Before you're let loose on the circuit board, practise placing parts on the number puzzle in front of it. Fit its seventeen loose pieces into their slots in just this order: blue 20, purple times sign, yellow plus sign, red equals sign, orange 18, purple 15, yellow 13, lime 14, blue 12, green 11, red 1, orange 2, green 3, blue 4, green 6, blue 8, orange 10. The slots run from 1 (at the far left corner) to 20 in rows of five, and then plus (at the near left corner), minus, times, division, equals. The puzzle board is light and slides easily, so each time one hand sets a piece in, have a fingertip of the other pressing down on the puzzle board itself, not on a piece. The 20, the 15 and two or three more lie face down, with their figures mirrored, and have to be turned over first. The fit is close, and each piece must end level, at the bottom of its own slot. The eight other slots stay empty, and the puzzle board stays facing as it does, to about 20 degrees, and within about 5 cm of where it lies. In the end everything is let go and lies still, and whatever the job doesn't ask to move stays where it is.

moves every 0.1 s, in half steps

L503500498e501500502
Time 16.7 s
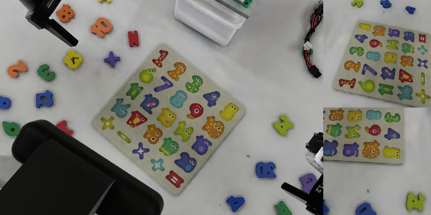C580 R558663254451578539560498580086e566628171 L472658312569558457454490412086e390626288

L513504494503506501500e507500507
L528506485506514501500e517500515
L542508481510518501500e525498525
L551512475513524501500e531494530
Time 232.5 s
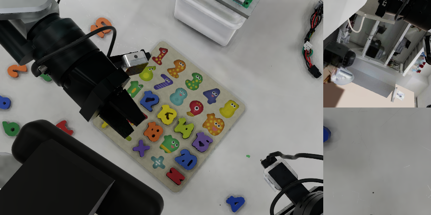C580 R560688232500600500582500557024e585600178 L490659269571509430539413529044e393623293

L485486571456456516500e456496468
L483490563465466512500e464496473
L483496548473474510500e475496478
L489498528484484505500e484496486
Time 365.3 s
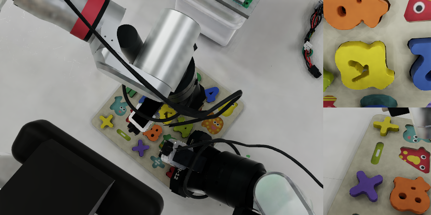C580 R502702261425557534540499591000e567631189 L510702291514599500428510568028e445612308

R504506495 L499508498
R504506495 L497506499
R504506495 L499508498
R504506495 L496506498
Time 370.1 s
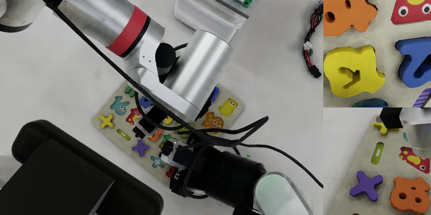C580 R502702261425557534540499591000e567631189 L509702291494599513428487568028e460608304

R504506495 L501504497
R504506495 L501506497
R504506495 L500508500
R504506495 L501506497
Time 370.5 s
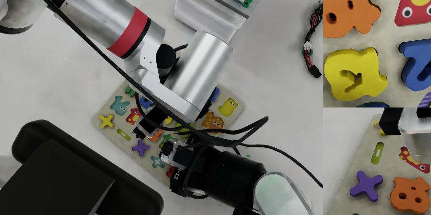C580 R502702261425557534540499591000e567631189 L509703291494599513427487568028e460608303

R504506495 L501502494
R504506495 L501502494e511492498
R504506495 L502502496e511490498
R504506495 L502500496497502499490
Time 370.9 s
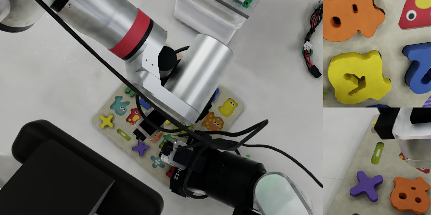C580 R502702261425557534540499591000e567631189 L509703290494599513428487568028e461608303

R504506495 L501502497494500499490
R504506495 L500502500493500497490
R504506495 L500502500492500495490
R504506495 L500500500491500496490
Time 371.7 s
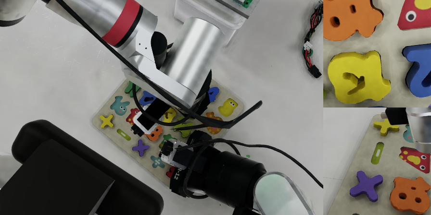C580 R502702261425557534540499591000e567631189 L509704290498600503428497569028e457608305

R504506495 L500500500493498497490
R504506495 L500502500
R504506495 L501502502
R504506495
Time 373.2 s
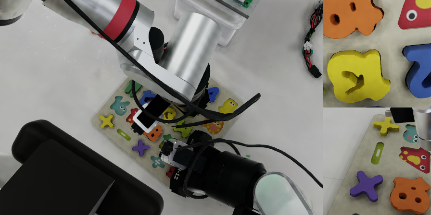C580 R502702261425557534540499591000e567631189 L509704290499600500427499568033e456608306

R504506495
R504506495
R504506495
R504506495
R504506495
R504506495
R504506495
R504506495
R504506495
R503492498 L500488500
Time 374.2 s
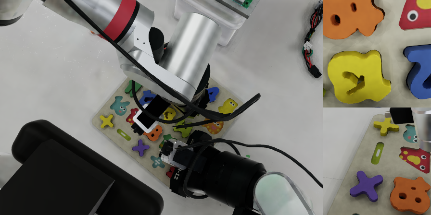C580 R503702260425557534541500591000e568631188 L509704290499600500427499569033e456607306

R500476500 L500476500
R479452508502514499500 L493452507499508498524
R464440513502526499500 L487436513497516499524
R469458503501516502500 L491458513497510499514
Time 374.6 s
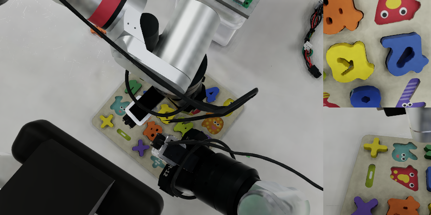C580 R499694262430558542552500586000e571627187 L507696292499600500432500573056e453602310

R476468503502512499500 L493458511497510499500
R482472504500514500500 L493470504497508499500
R467454507503518501500 L492456514499508498500
R478466507500516500500 L492470505497508499500
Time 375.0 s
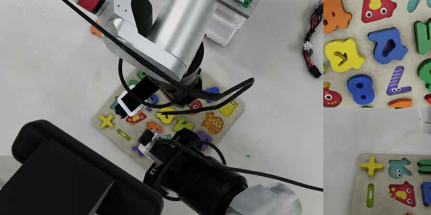C580 R494687263435558549561500580000e570627184 L505689293500600498437501578057e450598313

R487478506503508501500 L499484506
R499496503 L501498497
hold
hold
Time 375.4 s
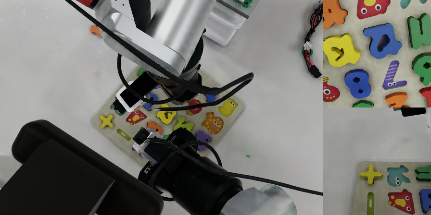C580 R493686264436558551562499578000e568629181 L505688294500600498438502578057e449597313

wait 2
L498498501e498500501
L494500506499504498500e490502504
L486502516499510498500e478506507
L479506527499514498500e468510509
L473506536499518498500e459510509
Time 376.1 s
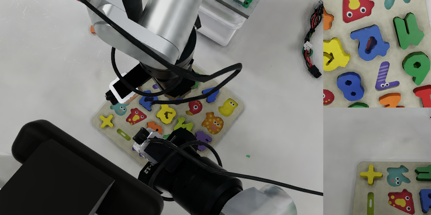C580 R493686264436558551562499578000e568629181 L502688297501600496445504583057e445598315

L466506543498520497500e450510510
L458508550500522496500e443510510
L451508554501524497500e439508508
L445508556502526499500e438508506
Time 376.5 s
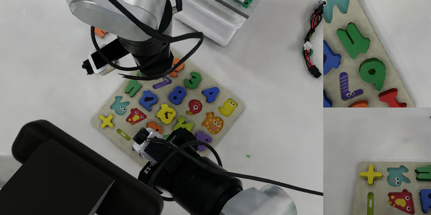C580 R493686264436558551562499578000e568629181 L494689306502600494462506592057e434600316

L440508559503526498500e437506504
L435506558504526500500e434502501
L434504556504526500500e438500499
L434504553506526501500e442498498
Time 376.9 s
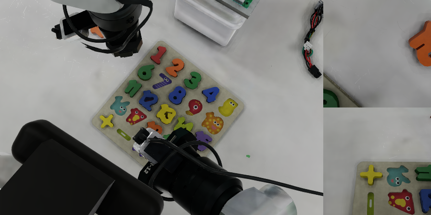C580 R493686264436558551562499578000e568629181 L481690317502600496482504598057e421600317

L436504549506522501500e448496497
L444502542506520501500e455496495
L450500536507516503500e462496496
L462500526504512502500e473496495
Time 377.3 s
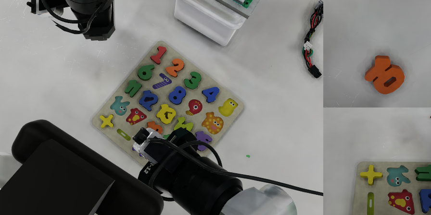C580 R493686264436558551562499578000e568629181 L471690325500600499496501600057e413599316

L477500517503508501500e485496498
L489500509e493498500
L496500505
hold
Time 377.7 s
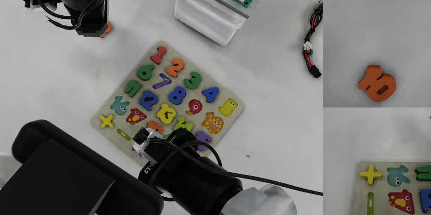C580 R493686264436558551562499578000e567630182 L469690326500600499498501600057e411599316

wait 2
R490518506e487514506
R458556517e454544517
R430586520e427564527
R431570510e434552523
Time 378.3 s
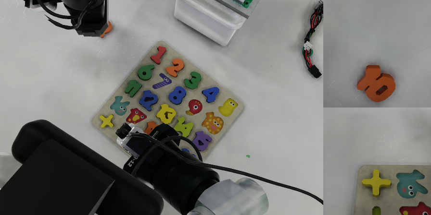C580 R484697267436558551563499578000e559637185 L469690327500600500498500600057e411599316

R466532502e469522510
R494510499
R502504499
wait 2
R502504499
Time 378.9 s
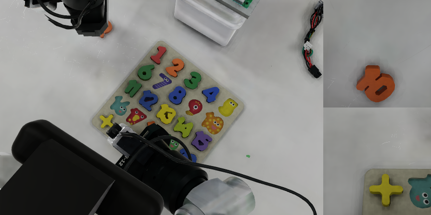C580 R481699267436558551563500578000e556640186 L469690327500600500498500600057e411599316

hold
hold
hold
L504528502e508524495
L504584502e518570477
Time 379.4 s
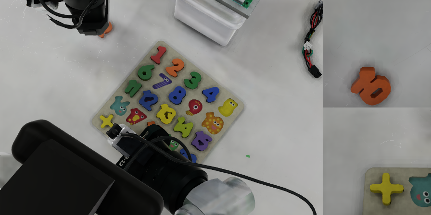C580 R481699267436558551563500578000e556640186 L469694328501600501498499600057e412602315

L499602491498500504500e520584468
L493560485e511548479
L499514494
hold
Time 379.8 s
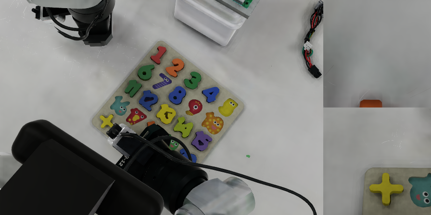C580 R481699267436558551563500578000e556640186 L469705327499600500498500600057e414611311

hold
hold
R500502500 L500500500500500500474
R500504500 L500500500500500500474
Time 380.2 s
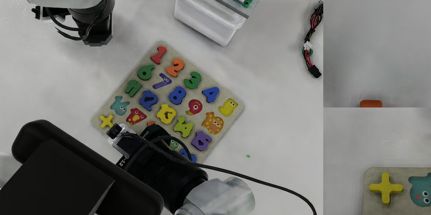C580 R481700267437558551562499578000e556640186 L469705327499600499498500600044e414611311

L500500500500500500485
R500504500 L500500500500500500489
R500504500 L500500500500500500489
R500504500 L500500500500500500489
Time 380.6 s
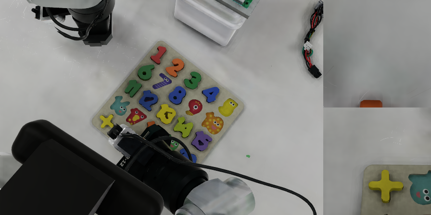C580 R482701267437558551562499578000e556640186 L469705327499600499498500600042e414611311

R500504500
R499506498
R497504499
R498504501
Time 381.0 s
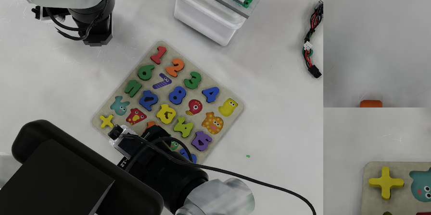C580 R482702267437558551562499578000e556640186 L469705327499600499498500600042e414611311

R498504501
hold
R499504498
R501506497
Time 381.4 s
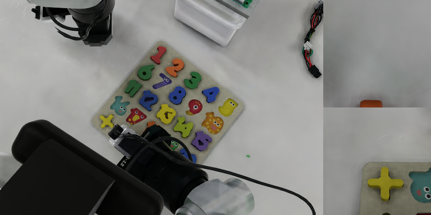C580 R482702267436557552563499578000e556640187 L469705327499600500498500600042e414611311

R502508496
R502506496
R502506496
R502506496
R502506496
R502506496
R502506496
R502506496
R502506496
R502506496
R502506496 L500488500
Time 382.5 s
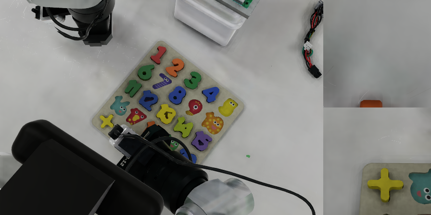C580 R482702267436557552563499578000e556640187 L468704327499600500498500600042e414611312

R502506496 L500476500
R502506496 L522446482500516496490
R502506496 L545422462497532492490
R502506496 L557410455495538492490
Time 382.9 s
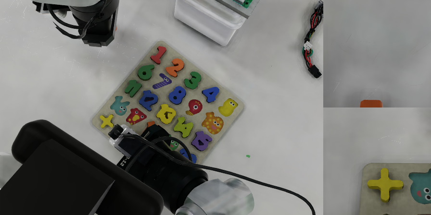C580 R482702267436557552563499578000e556640187 L473693322501600499513501599043e413606313

R502506496 L553410457495536492490
R502506496 L532446475497520495490
R502506496 L511482491499506498490
R502506496 L500498496
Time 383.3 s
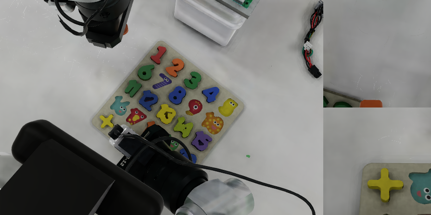C580 R482702267436557552563499578000e556640187 L479684318504600497525501597043e415602315

R502506496 L500500496
R502506496 L500500496
R502506496 L500500496
R502506496 L498500497
R502506496
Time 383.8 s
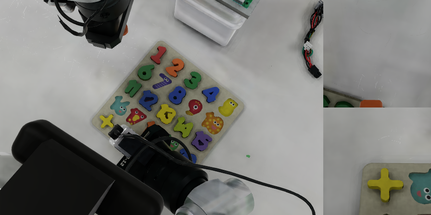C580 R482702267436557552563499578000e556640187 L479684318504600497526502597043e416603315

R502506496 L509504492499504498490e507502500
R502506496 L537516472498518497490e533512500
R502506496 L575530446497536495490e567520498
R502506496 L606538424497552492490e600524494
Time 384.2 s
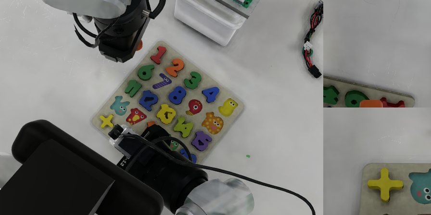C580 R482702267436557552563499578000e556640187 L489688310505600494543503590043e424605315

R502506496 L620540408502564492490e621520486
R502506496 L623540399508574490490e634514473
R502506496 L619536397514582491490e638504461
R502506496 L608530404519582493490e633494449
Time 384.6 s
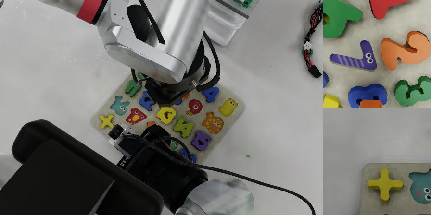C580 R482702267436557552563499578000e556640187 L512696289508600495584496555043e450607309

R502506496 L592522417522576493490e619488444
R502506496 L574518434522566493490e597484444
R502506496 L557512455520552494490e572486453
R502506496 L535506476514532496490e542490469
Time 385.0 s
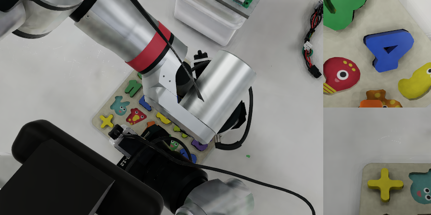C580 R482702267436557552563499578000e556640187 L526700276511599504598488514043e468605299

R502506496 L515500493506512499490e516496488
R502506496 L505500504
R502506496 L502500503
R502506496
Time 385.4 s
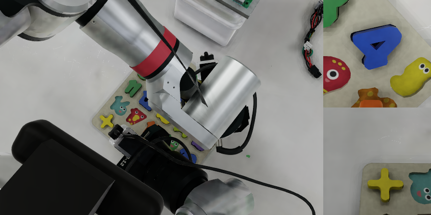C580 R482702267436557552563499578000e556640187 L526700276511599505599488511043e470605298

R502506496
R502506496
R502506496
R502506496
R502506496
R502506496
R502506496 L500502500
R502506496 L500506500
R502506496 L500506500
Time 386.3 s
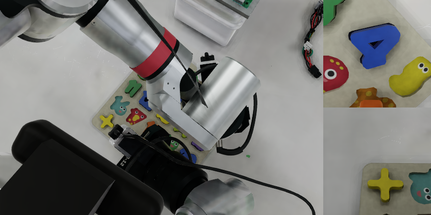C580 R482702267436557552563499578000e556640187 L527700276512599505599488511043e470605298

R502506496 L499506503
R502506496 L499508503
R502506496 L499508503
R502506496 L498508501
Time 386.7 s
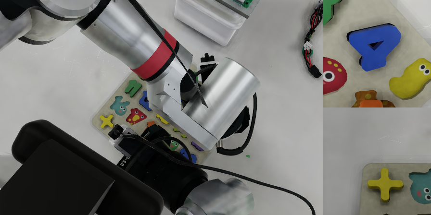C580 R482702267436557552563499578000e556640187 L527701276512599505599487511043e470606297

R502506496 L497508502
R502506496 L497506502
R502506496 L499506503
R502506496 L499508503
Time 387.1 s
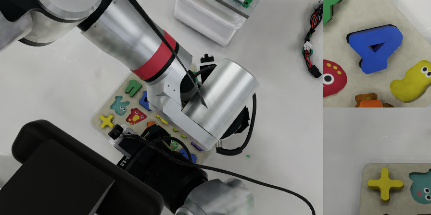C580 R482702267436557552563499578000e556640187 L527702276512599505599487511043e470606297

R502506496 L496506500
R502506496 L493504500
R502506496 L493502500
R502506496 L491502501
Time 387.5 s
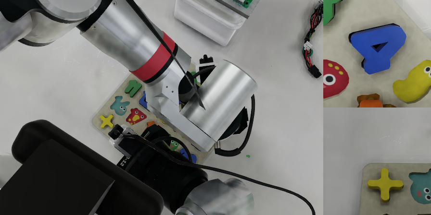C580 R482702267436557552563499578000e556640187 L526703276512599506599487511043e470607297

R502506496 L494502501499500503490
R502506496 L496504500497500507490
R502506496 L497504499496500509490
R502506496 L500502500497498507490
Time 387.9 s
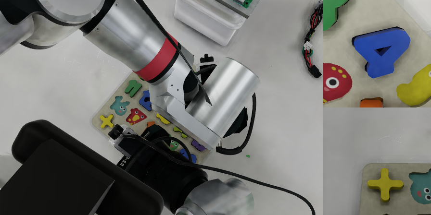C580 R482702267436557552563499578000e556640187 L526703276509600505599491510043e470607296

R502506496 L500502500497498507490
R502506496 L500502500496500509490
R502506496 L499500498496498509490
R502506496 L499500498495498508490
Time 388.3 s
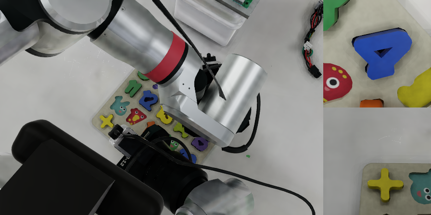C580 R482702267436557552563499578000e556640187 L526703276503600503599497510043e472607294

R502506496 L500502500495500508490
R502506496 L500502500495498508490
R502506496
R502506496 L501502497
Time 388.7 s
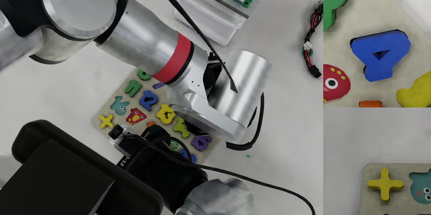C580 R482702267436557552563499578000e556640187 L526704276500600501599500510043e473608292

R502506496
R502506496 L499502498
R502506496
R502506496
